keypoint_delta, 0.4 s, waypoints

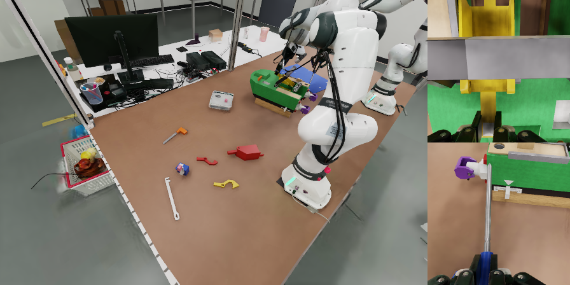R 787 593 1301, -35 74 -57, -87 -4 48, 14. L 463 564 1171, -17 98 9, -59 -3 -81, 16. Camera 752, 5 74 67, 100 -7 0

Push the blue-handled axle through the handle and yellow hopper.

R440467545487500508512503496 L503510493518502515498500489
